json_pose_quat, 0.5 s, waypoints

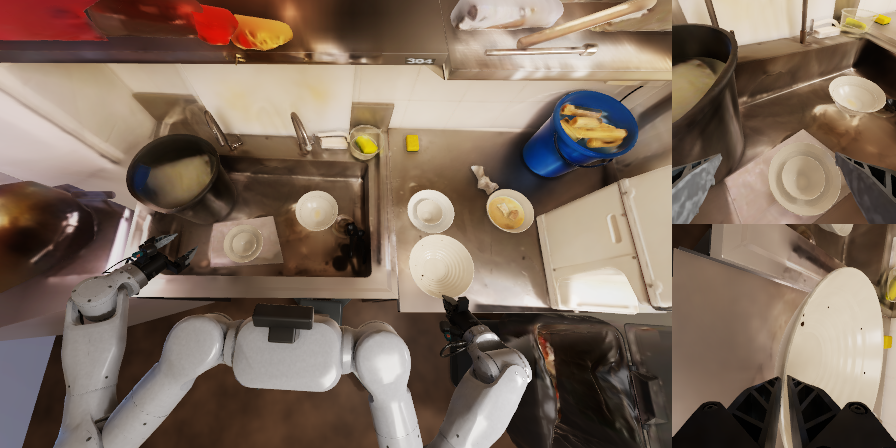R 134 -436 281, 66 20 -72, 72 10 69, 2. L 254 393 332, 74 -33 -58, -41 -91 0, 83. Camera 89 -96 1140, 30 2 -95, 6 -100 0
{"right": {"position": [0.134, -0.436, 0.281], "rotation": [0.207, 0.594, 0.713, 0.310], "gripper": 0.002}, "left": {"position": [0.254, 0.393, 0.332], "rotation": [0.096, 0.870, -0.189, 0.446], "gripper": 0.083}}

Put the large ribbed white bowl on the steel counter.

{"right": {"position": [0.135, -0.435, 0.251], "rotation": [0.207, 0.596, 0.710, 0.313], "gripper": 0.000}}
